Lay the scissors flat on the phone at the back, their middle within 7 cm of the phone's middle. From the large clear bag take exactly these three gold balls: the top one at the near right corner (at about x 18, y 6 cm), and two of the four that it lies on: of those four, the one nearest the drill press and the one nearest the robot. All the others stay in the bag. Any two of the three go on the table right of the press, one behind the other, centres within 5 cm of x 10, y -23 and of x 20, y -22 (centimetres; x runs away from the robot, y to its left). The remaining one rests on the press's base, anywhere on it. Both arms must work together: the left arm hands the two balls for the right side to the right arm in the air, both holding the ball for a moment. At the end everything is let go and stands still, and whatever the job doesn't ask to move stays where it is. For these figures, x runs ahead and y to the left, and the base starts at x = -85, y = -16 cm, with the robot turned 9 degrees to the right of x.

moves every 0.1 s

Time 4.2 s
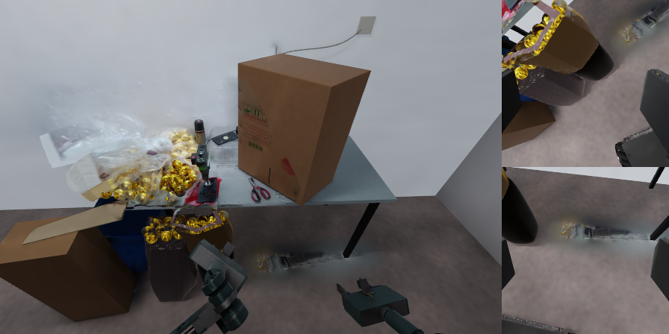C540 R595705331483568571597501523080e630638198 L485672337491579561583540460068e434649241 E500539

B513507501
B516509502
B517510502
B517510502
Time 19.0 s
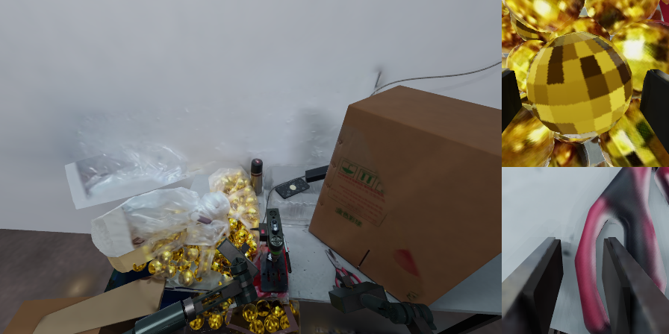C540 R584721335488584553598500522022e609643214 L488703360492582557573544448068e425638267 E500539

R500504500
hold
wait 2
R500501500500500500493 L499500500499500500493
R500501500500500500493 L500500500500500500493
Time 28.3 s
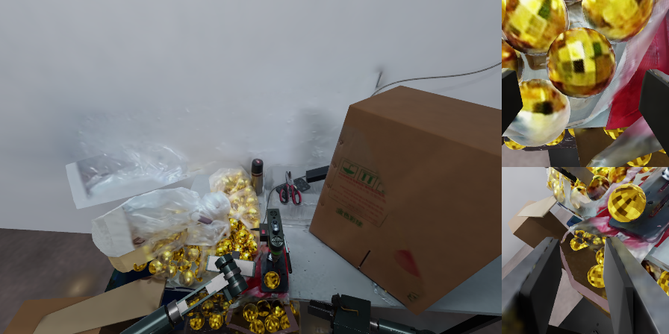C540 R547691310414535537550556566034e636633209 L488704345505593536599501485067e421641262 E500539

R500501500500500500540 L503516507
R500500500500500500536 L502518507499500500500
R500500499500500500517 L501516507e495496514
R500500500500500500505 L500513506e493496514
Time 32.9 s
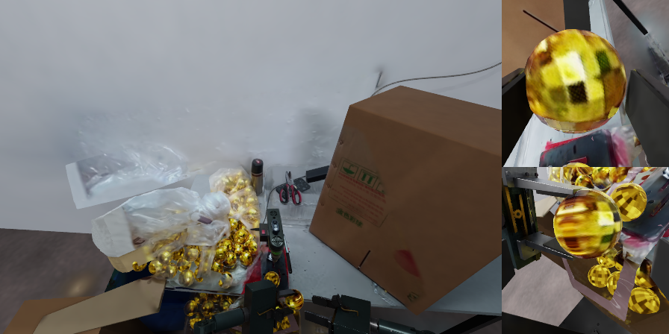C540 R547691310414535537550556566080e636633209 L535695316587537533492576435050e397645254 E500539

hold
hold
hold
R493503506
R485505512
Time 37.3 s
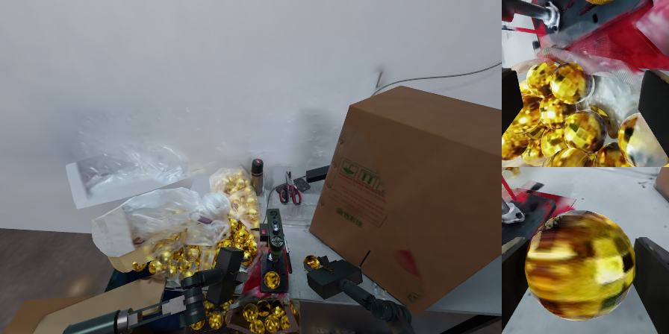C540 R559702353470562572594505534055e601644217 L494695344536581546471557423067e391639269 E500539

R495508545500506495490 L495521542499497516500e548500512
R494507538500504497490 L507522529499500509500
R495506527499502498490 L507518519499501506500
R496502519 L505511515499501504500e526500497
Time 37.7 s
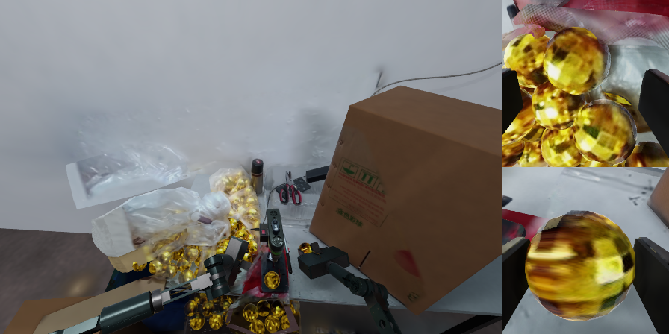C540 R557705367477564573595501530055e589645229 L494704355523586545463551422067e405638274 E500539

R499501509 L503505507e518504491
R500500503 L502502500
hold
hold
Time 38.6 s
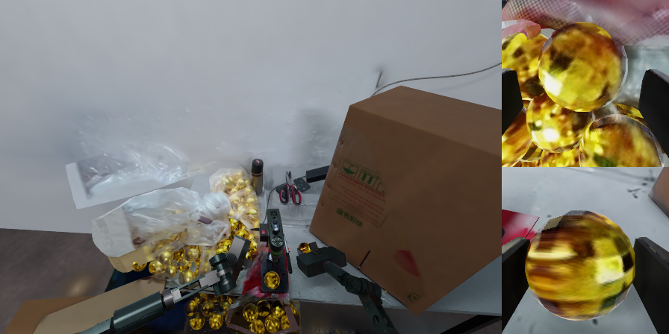C540 R558712370479564574596500528055e588645233 L495711359523586546462551423067e412639272 E500539

R499512503 L504513505
R500508502 L503511505
R500503501 L502505503
hold
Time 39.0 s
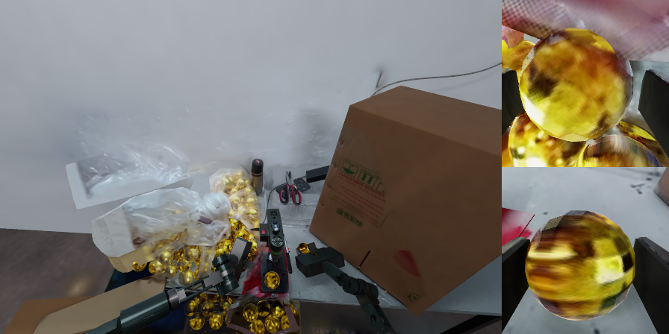C540 R557714371479564574596500527055e589646235 L497715360523586545462550422067e415638272 E500539

hold
hold
R500501500500500500526 L500500500500499500493
R500501500500500500526 L500500500500499500493
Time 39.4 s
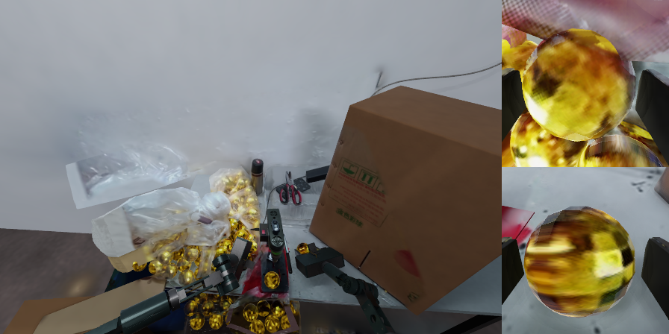C540 R557714371479564574596500527074e589646235 L497715360523586545463551422062e415638272 E500539

R500500500500500500511 L500500500500500500487
L500501500500500500487
L500500500500500500487
L500500500500500500493
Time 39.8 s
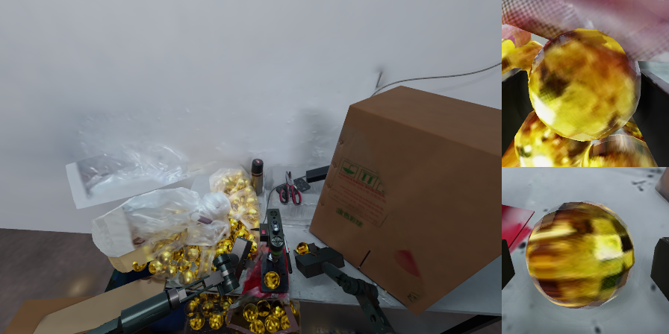C540 R557714371479564574596500527080e589646235 L497714361523586546463551422055e416638272 E500539

L500500500500500500493
L500500500500500500493
hold
hold
hold
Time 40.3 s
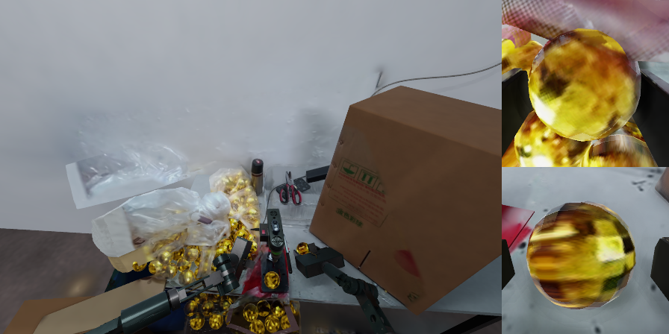C540 R557714371479564574596500527080e589645234 L497714361523586546463551422055e415639272 E500539

R503491490 L494487494
R506483480 L488475488
R508477465500497504500 L489466476501502496490
R508473453500494508500 L492460467502504493490
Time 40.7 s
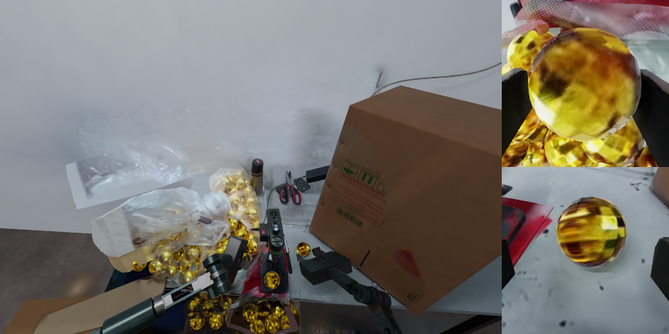C540 R559706360474563573595505531080e598644225 L493703354526585546464553423055e407642265 E500539

R507478443500488513500 L509470454504509485490e471516450
R504482439500484518500 L527479445506512478490e473515440
R504487436499481519500 L538493444502511476490
R500491440498481518500 L546498451501511476490
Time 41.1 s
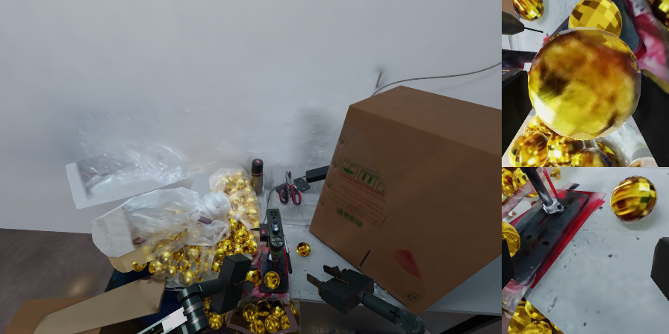C540 R560698340447553566585525547080e633636216 L504695335555571545470567432055e397646248 E500539

R501494457498487513500e531481487 L527500474501506487490e501503477
R492491456497487515500e507490481 L529505478499505488490e508502484
R480489451495485517500 L548503472499507479490
R477490461495487514500 L546505472499507481490
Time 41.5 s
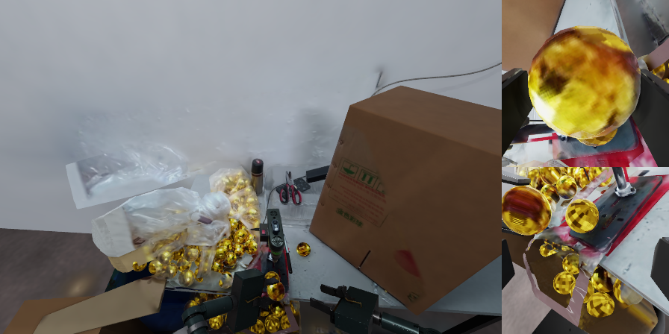C540 R554693317421539547561547564080e641631211 L524694322578549538484575435055e398647243 E500539

R477493471495490510500 L537506476499506485490
R482495482497493506500 L526503484500504489490
R487497488498496504500 L517503489500503494490
R493498495 L509501495500502497490
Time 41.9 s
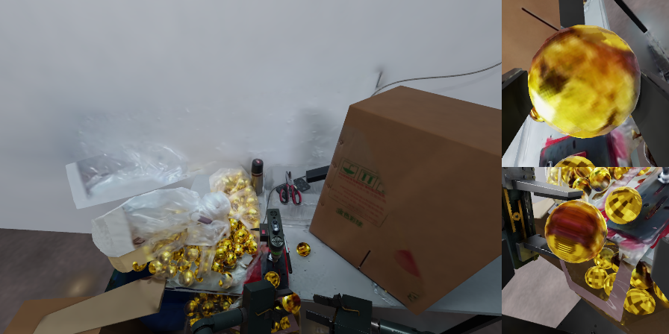C540 R548691310414534538551555566080e640631211 L534696316587538533491576436055e400646247 E500539

R498500499 L503500499
hold
hold
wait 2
R490503503
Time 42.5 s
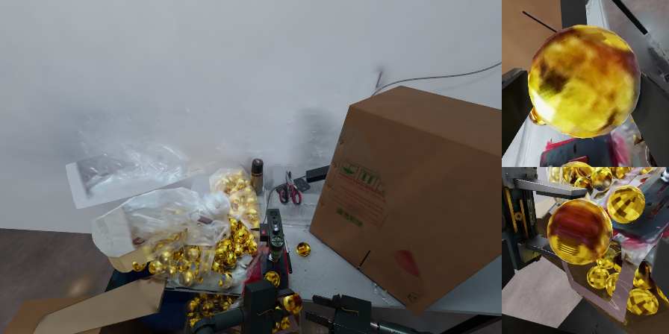C540 R547691310414534538551555566080e639632211 L535696316587537532491576436055e400646248 E500539

R481506506
R477507508
R478507509500499500500
R482505508
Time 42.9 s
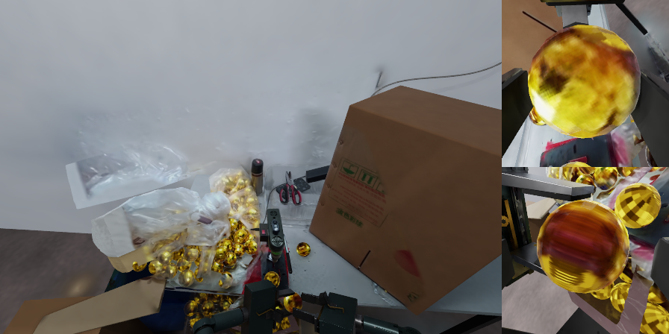C540 R538694313413534537550555567080e634635215 L535696316587537532491576436055e400646248 E500539

R486504507
R493503503
R498501501
hold
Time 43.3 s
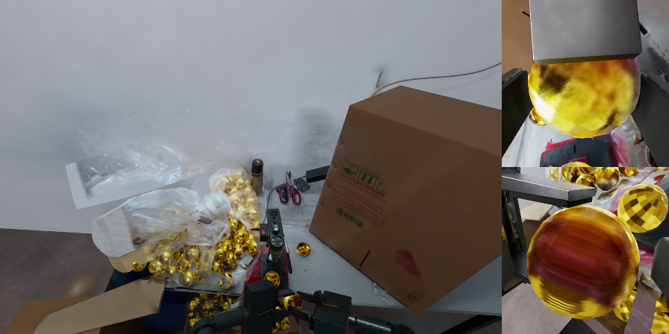C540 R535695315413534537550555567080e632637217 L535696316587537532491576436055e400646248 E500539

hold
hold
R500500500500500500493
R500500500500500500493
R500500500500500500487
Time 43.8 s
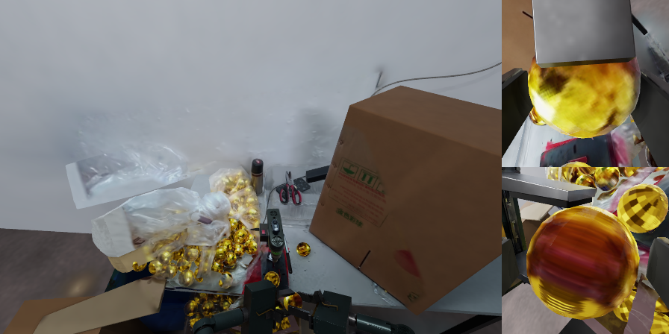C540 R535695315413534537550555567071e632637217 L535696316587537532491576436055e400646248 E500539

R500500500500500500487
R500500500500500500487
R500500500500500500487
R500499500500500500487
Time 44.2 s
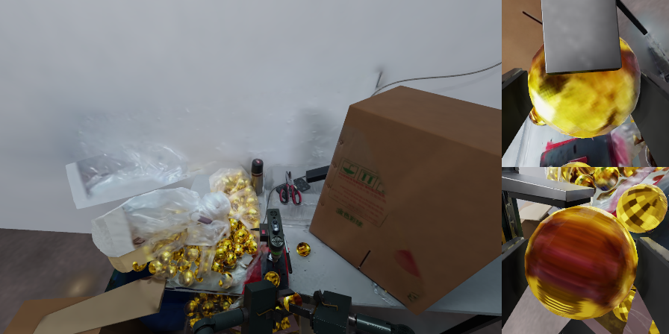C540 R535695315414534537550555567056e632637217 L535696315587537532491576436055e400646248 E500539

R500500500500500500487
R500500500500500500487
R500500500500500500493
R500500500500500500493
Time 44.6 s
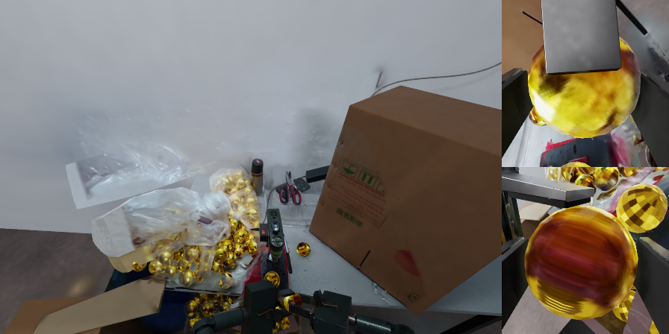C540 R535695315414534537550555567056e632637217 L535696315587537532491576436055e400646248 E500539

R500500500500500500493
hold
hold
hold
L500501500500500500514
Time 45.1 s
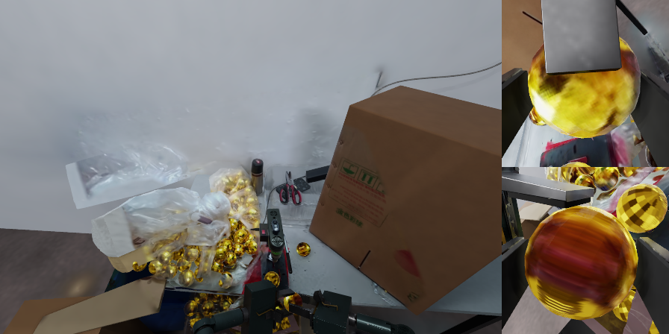C540 R535695315414534537550555567056e632637217 L535696315587537532491576436059e400646248 E500539

L500501500500500500512
hold
hold
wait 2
R514500503502504496490 L487494496
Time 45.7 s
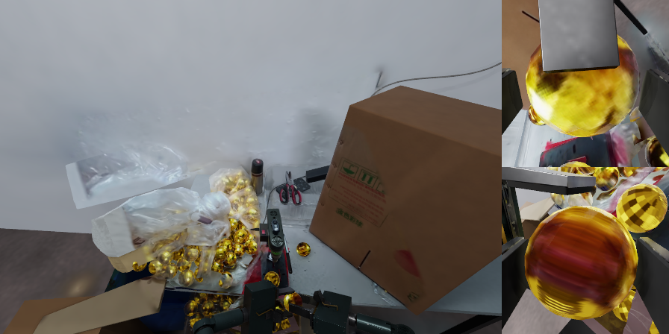C540 R536695315414535538551554566056e633636216 L534695315587537532491576436067e398646248 E500539

R529501507504509492490 L475489491
R542506516505515486490 L468488488
R549510524506519481490 L466488487
R541515533504520478490 L474491490
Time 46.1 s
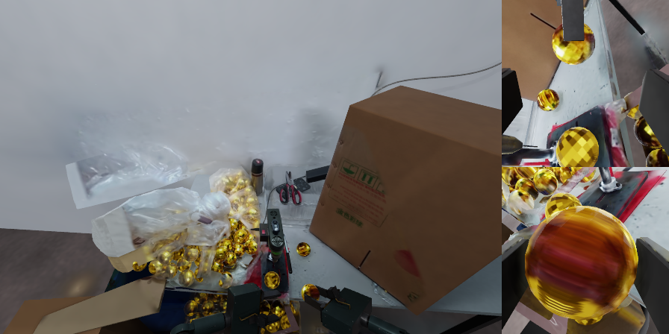C540 R551698322432546557573538557056e637633210 L523691311587537532491576436067e387645243 E500539

R530520540502520477490 L482494493
R523521546503519477490e401530481 L491498497
R525527551501523475490e361531483 L497500499e501501492
R518530540499520481490e385519500 Le504502492
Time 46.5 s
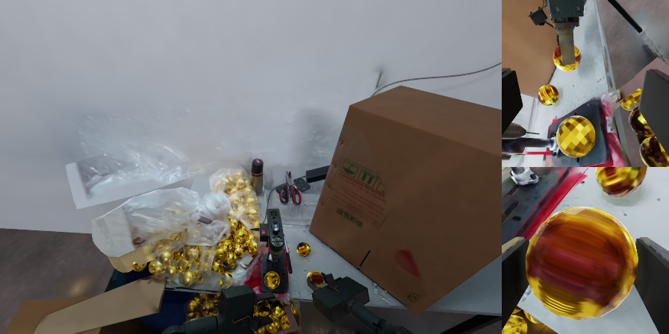C540 R561708340468562572593506536056e610640208 L518690309587538532490576436067e383645241 E500539

R507529528498513489490e423509515
R498519514499504496490
R499511507
R500505502
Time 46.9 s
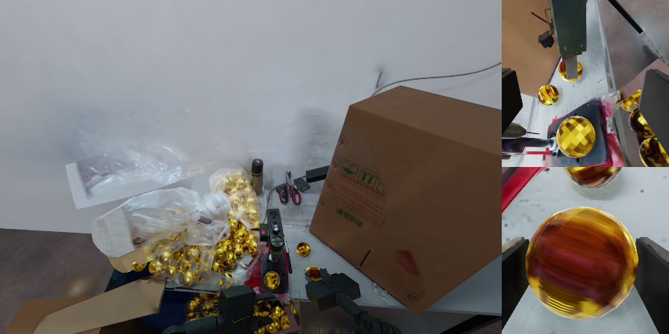C540 R562715346478564574596500528056e594642212 L518689309587538532491576436067e383645240 E500539

hold
hold
hold
R500501500499500500525
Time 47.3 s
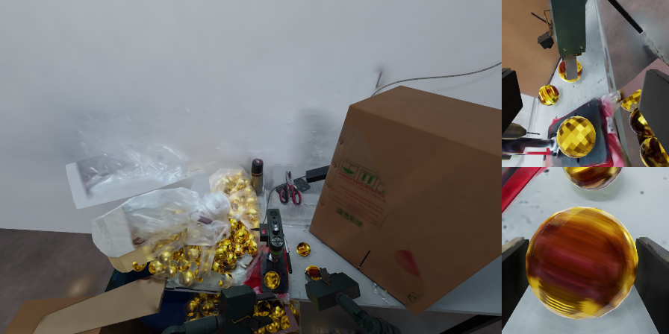C540 R562715346478564574596500528062e594642212 L518689309587538532491576436067e383645240 E500539

R500501500499500500525
R500500500500501500510
hold
hold
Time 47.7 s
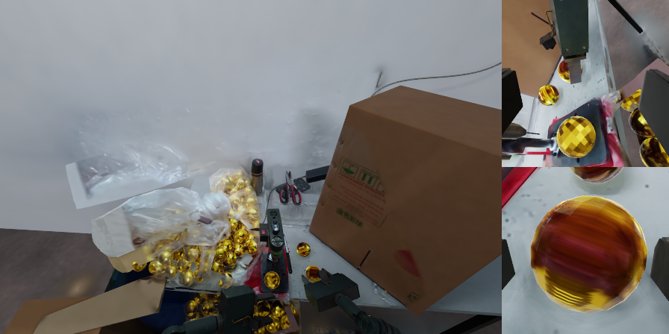C540 R562716346478565573596500528080e593642211 L518689309587538532491576436067e383645240 E500539

hold
R503490489
R506479477
R509475469
R510473467
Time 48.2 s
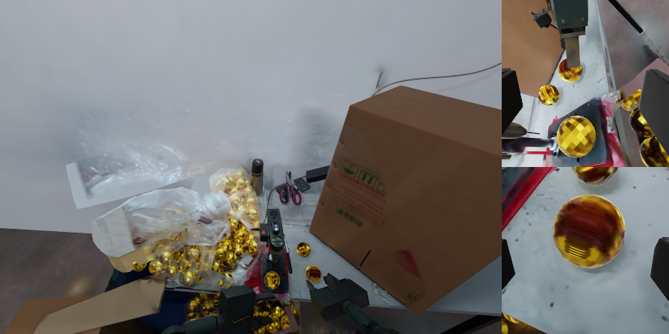C540 R564708336478565573596500528080e594639202 L518689309587538532491576436067e383645240 E500539

R507480474
R505487482
R503494491
R501500497
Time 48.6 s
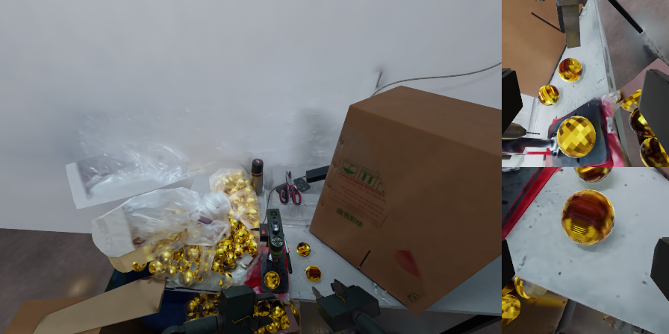C540 R566703330478565573596500528080e595635194 L518689309587538532491576436067e383645240 E500539

hold
hold
hold
hold
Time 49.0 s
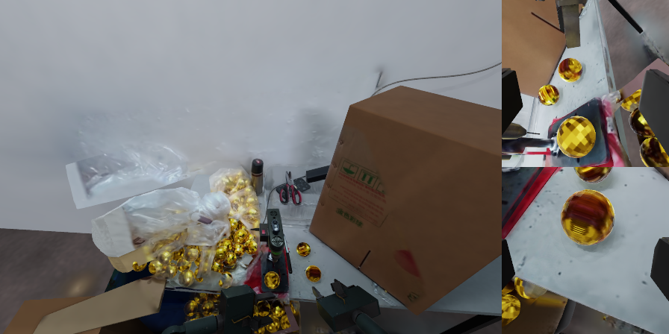C540 R566703330478565573596500528080e595635194 L518689309587538532491576436067e383645240 E500539

hold
hold
hold
hold
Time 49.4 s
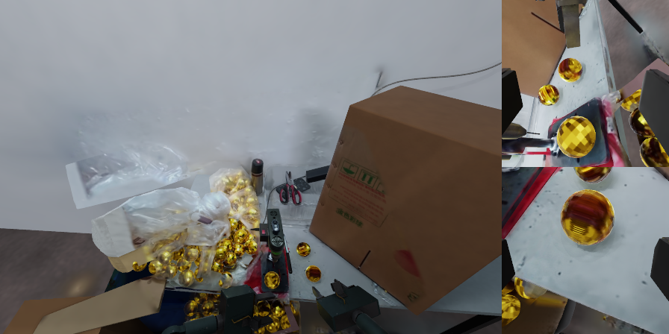C540 R566703330478565573596500528080e595635194 L518689309587538532491576436067e383645240 E500539

hold
hold
hold
hold
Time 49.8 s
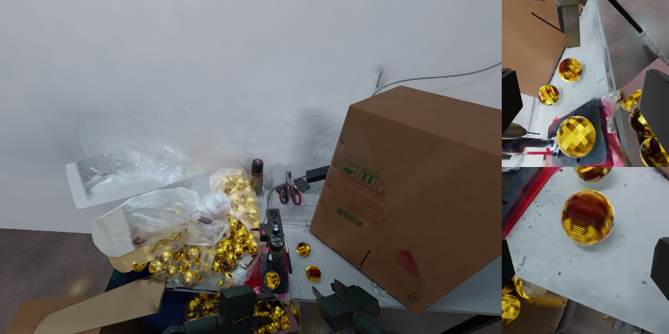C540 R566703330478565573596500528080e595635194 L518689309587538532491576436067e383645240 E500539

done
